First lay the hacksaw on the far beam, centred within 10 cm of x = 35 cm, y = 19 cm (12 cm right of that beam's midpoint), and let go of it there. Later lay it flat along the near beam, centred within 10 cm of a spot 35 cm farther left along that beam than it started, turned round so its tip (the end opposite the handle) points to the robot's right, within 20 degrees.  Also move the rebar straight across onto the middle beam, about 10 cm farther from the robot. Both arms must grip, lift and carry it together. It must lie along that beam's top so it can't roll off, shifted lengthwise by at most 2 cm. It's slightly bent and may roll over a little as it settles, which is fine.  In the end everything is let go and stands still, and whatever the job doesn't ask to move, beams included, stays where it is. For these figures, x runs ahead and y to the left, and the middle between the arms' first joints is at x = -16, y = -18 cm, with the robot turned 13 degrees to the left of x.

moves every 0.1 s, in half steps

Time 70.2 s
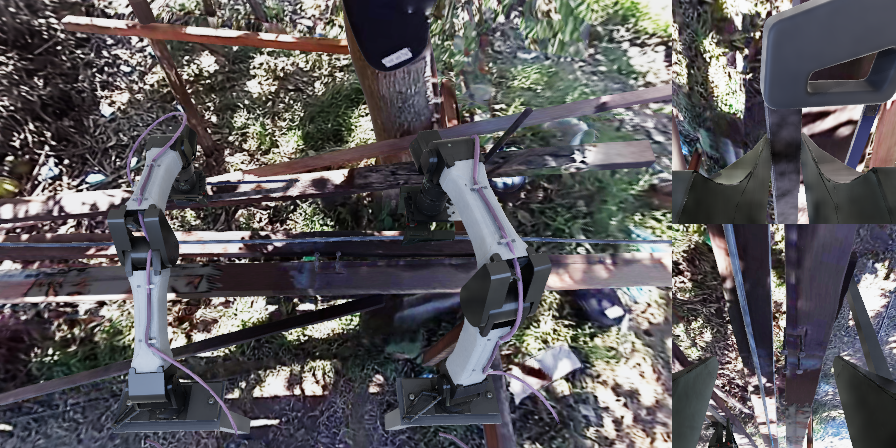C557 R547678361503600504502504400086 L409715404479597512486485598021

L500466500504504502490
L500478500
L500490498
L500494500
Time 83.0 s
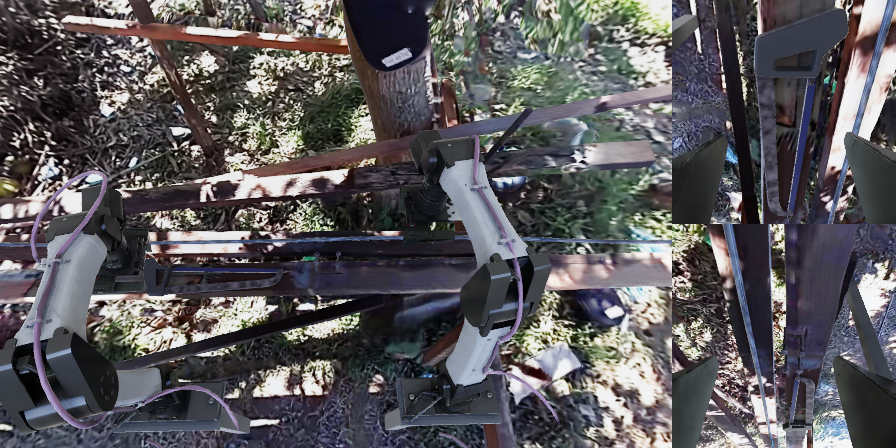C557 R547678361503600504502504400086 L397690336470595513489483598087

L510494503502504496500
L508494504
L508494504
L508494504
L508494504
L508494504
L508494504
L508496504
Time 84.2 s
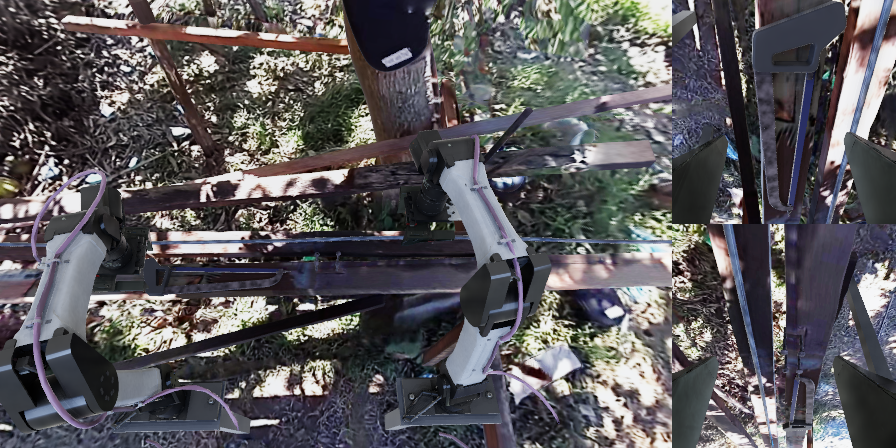C557 R547678361503600504502504400086 L398689336472595514489483598087

hold
hold
hold
hold
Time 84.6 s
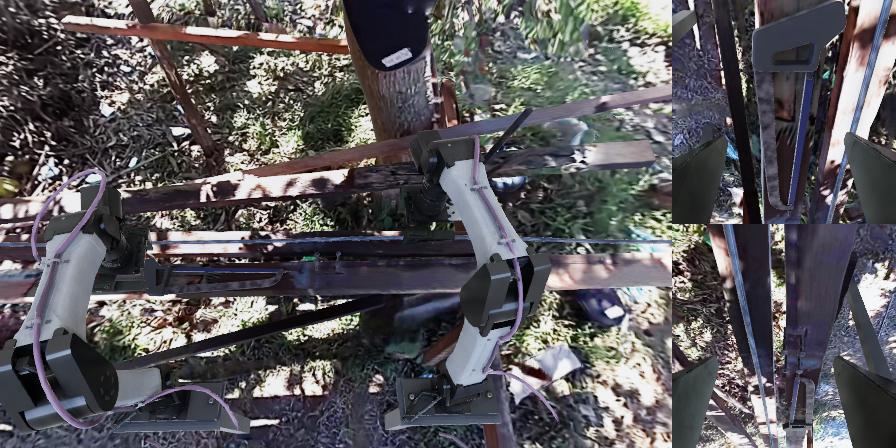C557 R547678361503600504502504400086 L398689336472595514490483598087

hold
hold
hold
hold
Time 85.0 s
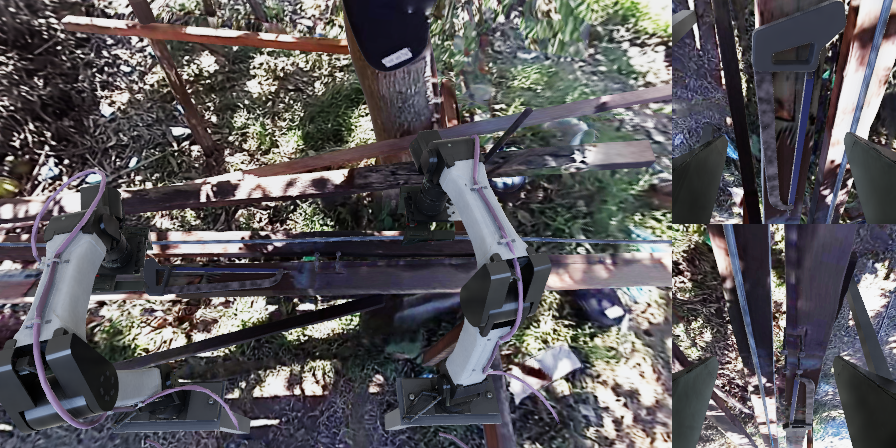C557 R547678361503600504502504400086 L398689336472595514490483598087

hold
hold
hold
hold
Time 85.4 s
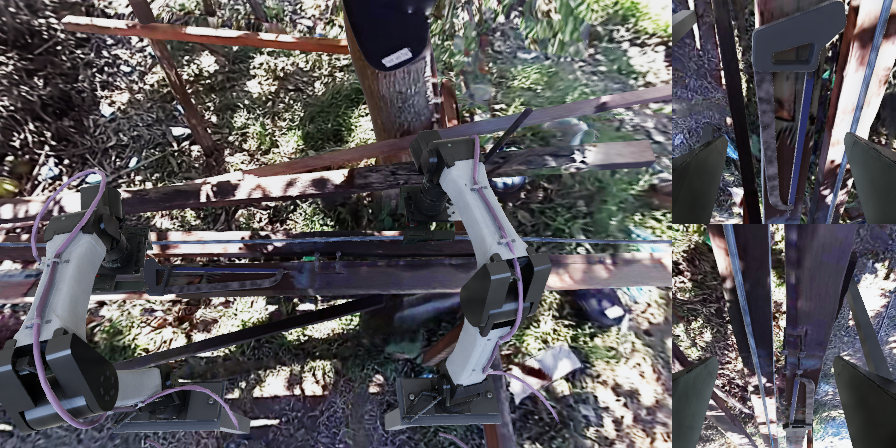C557 R547678361503600504502504400086 L398689336472595514490483598087

done
